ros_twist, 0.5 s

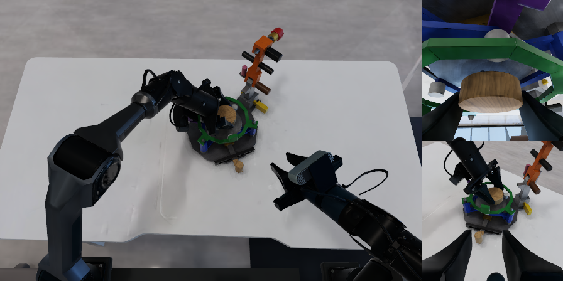R 223 -132 229, 68 50 -53, 60 -80 0, 31. L 409 -17 85, 11 -60 -79, 99 15 2, 59. Camera 2 1 852, 40 2 -92, 2 -100 -1

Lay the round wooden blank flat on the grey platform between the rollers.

right_twist: {linear: {x: 0.000, y: 0.000, z: 0.000}, angular: {x: 0.00, y: 0.00, z: 0.00}}
right_gripper: {position: 0.031}
left_twist: {linear: {x: 0.001, y: 0.000, z: -0.003}, angular: {x: 0.00, y: 0.00, z: 0.00}}
left_gripper: {position: 0.019}
